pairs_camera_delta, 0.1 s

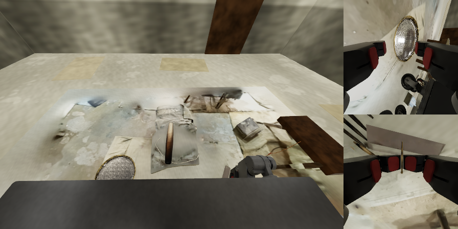R 470 538 867, -1 67 74, 35 -69 63, 1. L -572 539 702, 41 -3 91, 38 -90 -20, 106. Base. Camera 1007, 2 -67 -74

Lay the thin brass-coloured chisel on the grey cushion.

R: position x=+0 y=-4 z=-4 grip=-1 | L: grip=-1 | base forward=+0 left=+0 turn_left=+0.0
